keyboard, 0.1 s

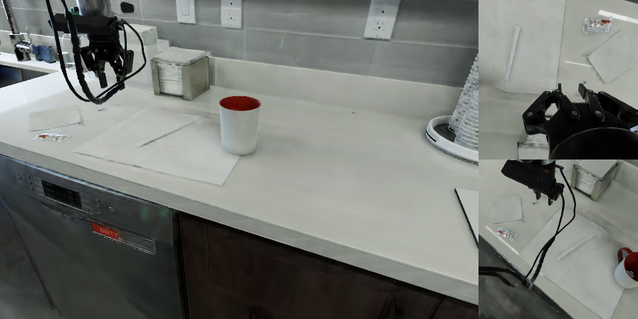R -332 261 797, -1 100 0, -97 -1 23, 48. Camera 352, 1 52 85, 100 -2 0

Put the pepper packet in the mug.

> a14 f8 w8
